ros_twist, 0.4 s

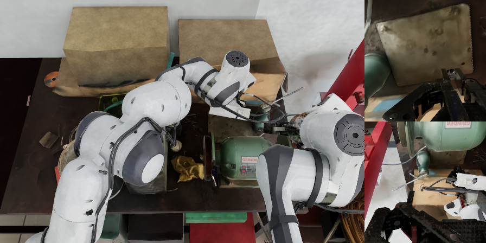R 350 -303 405, 49 1 -87, 2 100 2, 88. L 580 -184 108, 6 -1 -100, 18 98 0, 16. Camera -43 -29 1159, 48 1 -88, 1 -100 -1

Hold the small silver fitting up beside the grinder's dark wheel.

right_twist: {linear: {x: 0.000, y: 0.000, z: 0.000}, angular: {x: 0.00, y: 0.00, z: 0.00}}
right_gripper: {position: 0.088}
left_twist: {linear: {x: 0.000, y: 0.002, z: -0.122}, angular: {x: 0.00, y: 0.00, z: 0.00}}
left_gripper: {position: 0.000}
